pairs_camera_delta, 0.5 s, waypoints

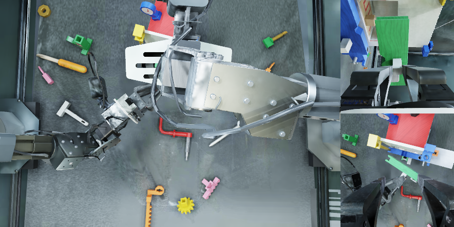R -2 -101 446, -16 -33 93, 99 -2 16, 49. L -14 -67 569, 74 -67 6, -2 -10 -99, 13. Camera 719, -1 -8 -100

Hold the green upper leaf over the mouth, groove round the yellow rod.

R: rotation rx=+0.0 ry=+0.1 rz=+0.0 grip=+1 | L: position x=+0 y=-2 z=+0 rotation rx=+1.2 ry=-0.4 rz=+0.5 grip=-13
